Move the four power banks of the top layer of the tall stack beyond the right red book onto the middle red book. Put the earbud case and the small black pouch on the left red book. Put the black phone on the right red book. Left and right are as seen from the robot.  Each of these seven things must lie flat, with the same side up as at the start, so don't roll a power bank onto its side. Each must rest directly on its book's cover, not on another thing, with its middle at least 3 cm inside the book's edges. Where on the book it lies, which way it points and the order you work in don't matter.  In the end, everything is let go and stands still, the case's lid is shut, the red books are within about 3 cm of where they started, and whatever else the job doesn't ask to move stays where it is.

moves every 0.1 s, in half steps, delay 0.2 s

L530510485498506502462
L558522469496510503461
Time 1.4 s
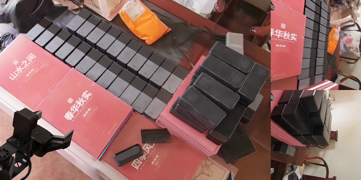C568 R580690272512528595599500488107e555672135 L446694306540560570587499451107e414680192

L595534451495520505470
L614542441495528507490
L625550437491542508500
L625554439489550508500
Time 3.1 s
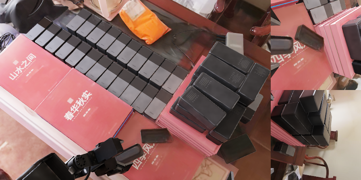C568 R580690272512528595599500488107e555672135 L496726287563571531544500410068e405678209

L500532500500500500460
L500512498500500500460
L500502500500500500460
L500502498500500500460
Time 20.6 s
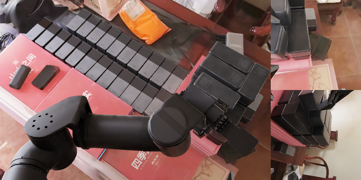C568 R580690272512528595599500488107e555672135 L556686303536592513437535431075e457647279

L499504496
L499504496
L499504496
L499504496
L500502498
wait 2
L491498506493502507500
L482494511484504515500
L480488522485504517500
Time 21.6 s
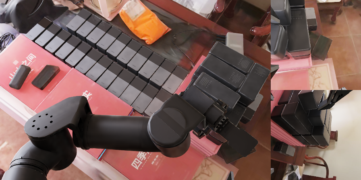C568 R580690272512528595599500488107e555672135 L555687303534594510435531431075e457646279

L482484526486504515500
L482484524486502515500
L482484524486502515500
L484482523486504515500e517446513
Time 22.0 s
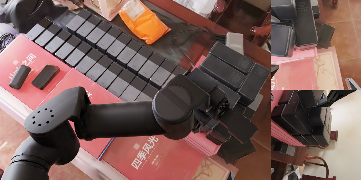C568 R580690272512528595599500488107e555672135 L550686306521598497430513430075e460640281

L482484524484504515500e519442513
L488488522495502509460
L498496513500498502460
L502498502500500500460
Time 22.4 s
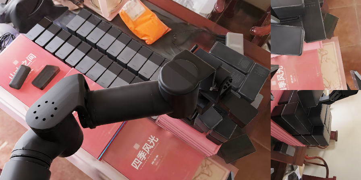C568 R580690272512528595599500488107e555672135 L547683309512598487428500431063e463633283

L502498502500500500460e497478505
L487476508502500500460e484464511
L469454518502500502460
L430452529
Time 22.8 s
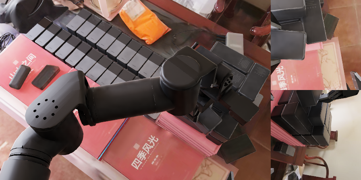C568 R580690272512528595599500488107e555672135 L546683309511598486427498431055e460630284

L400464532
L379490540
L381504537502498498490e389486495
L383518537e396490488
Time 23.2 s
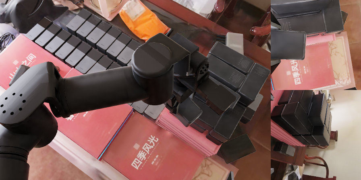C568 R580690272512528595599500488107e555672135 L527678315511599487428499431055e445627285

L382522543504498499490
L386532545502496498490
L388540544
L388544546502494500490
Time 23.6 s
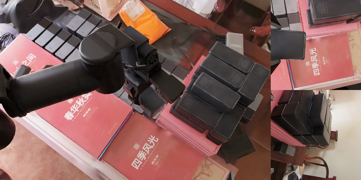C568 R580690272512528595599500488107e555672135 L502684323512598487429499430055e426627282

L387546549502492500490
L388550546502492500490
L388552546502490500490
L390554544502488500490
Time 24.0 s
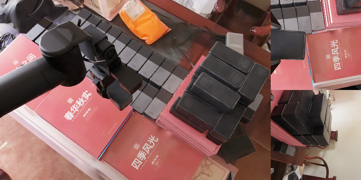C568 R580690272512528595599500488107e555672135 L479695331512598487431499427055e414630277

L390556544502486500490
L391560538500484500490
L392564533500482500490
L425560523502486500490
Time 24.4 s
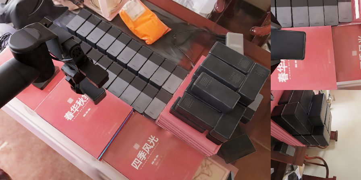C568 R580690272512528595599500488107e555672135 L456707339513598489438499422055e409633274

L458554514502490500490
L489540506e516528501
L499530504e516524501
L505512505502500498515
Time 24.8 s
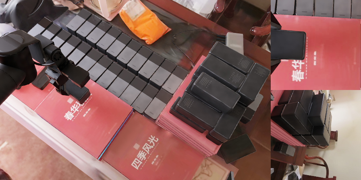C568 R580690272512528595599500488107e555672135 L444720342513599490444499417055e410637273

L505500507502500498515
L503492508502500498513
L505490505
L505490503
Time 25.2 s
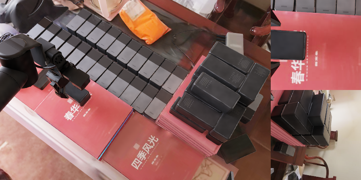C568 R580690272512528595599500488107e555672135 L445722342514599489444499417069e411639273

L505490503
L506476501
L510460500
L509468503
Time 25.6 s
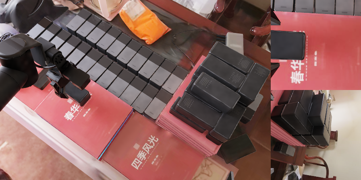C568 R580690272512528595599500488107e555672135 L445720341514598489444499417069e411639273

L505486505
L503496504
L503496504
L503496504
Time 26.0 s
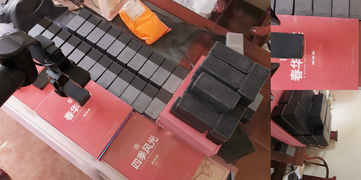C568 R580690272512528595599500488107e555672135 L446716341514598490443499418069e409637272

L503496504
L503496504
L503496504
L502496502
L500498502
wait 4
R512518512488520502490 L481474473
R525538524476540504490 L464448443
R525548538473544511492e478560595 L452438435
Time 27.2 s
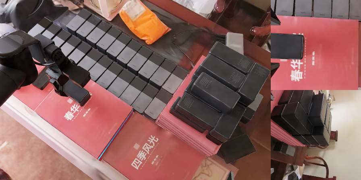C568 R582693272519533593598499481105e554675139 L446714339515598490443500418069e405635270

R534560543470544515500e502560613 L458440436
R543574547469542518500 L477466463
R548580550469540520500 L492490489
R548584550470540524500
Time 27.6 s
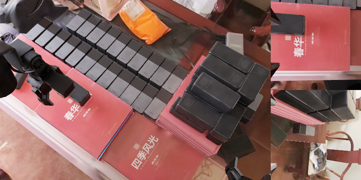C568 R589708278542556571586501449096e552685159 L437703329514598490444500417069e393630261

R544580551470540526500
R533572549470542528500
R525562550473544529500
R517556540483530521500
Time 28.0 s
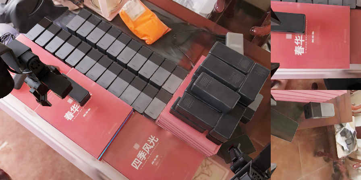C568 R596726287546579541566500425096e558689183 L437703328514598490444500417069e392629260

R515552530492516512500
R508532511495508505500e523496514
R503506504e518498501
hold
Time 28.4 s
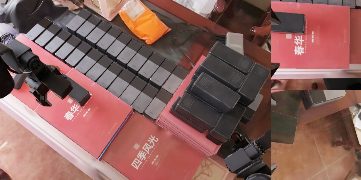C568 R599736292542587526553500415096e562688196 L437703328514598490443500418069e392629260

hold
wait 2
R502530514
R507558527
R503562520e533494512
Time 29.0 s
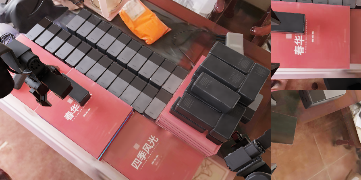C568 R599738294543586527553500415096e565688197 L437703328514598490443500418069e392629260

R500552512500498500500e536494506
R501530504500496498460
R498510500500498500460
R500500502500500500460
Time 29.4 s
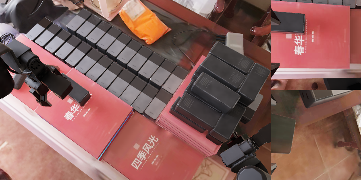C568 R600748296542587527554500416086e569687199 L437703328514598490443500418069e392629260

R502500500500500500460e518496499
R502500500500500500460e518498499
R504500499500500498460
hold
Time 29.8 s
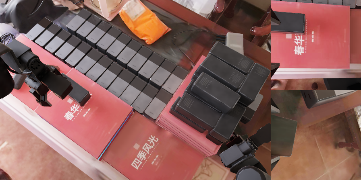C568 R600748297542587527554500416076e570687199 L437703328514598490443500418069e392629260

hold
hold
R498472498500498500490
R497444492500494500490
R477432463502480500490
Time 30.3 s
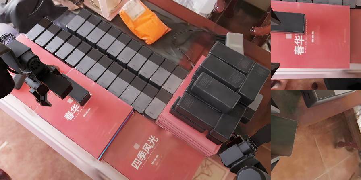C568 R599747296542587526554499416076e572687196 L437703328514598490443500418069e392629260

R457438428502468500490e540500408
R433460408500460500490e545494388
R422474404500454498490
R401484414500452498490
